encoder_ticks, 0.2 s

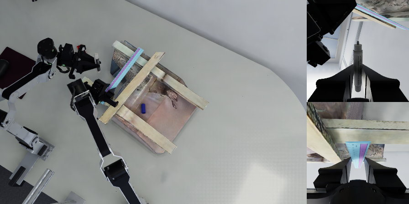R joints 58 128 119 -52 41 50, 380 94 207, 74 -4 -67, 5 100 -1, 28. L joints 5 96 61 33 73 -13, 409 157 321, 38 -92 -1, 89 37 -26, 15. Camera 119 -276 1290, 26 16 -95, 50 -86 -1
2713,3508,3404,1453,2517,2619,28,2111,3138,2742,2419,2873,1900,15

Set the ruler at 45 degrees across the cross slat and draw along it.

2698,3334,3149,1618,2452,2492,13,2108,3135,2741,2419,2873,1902,0
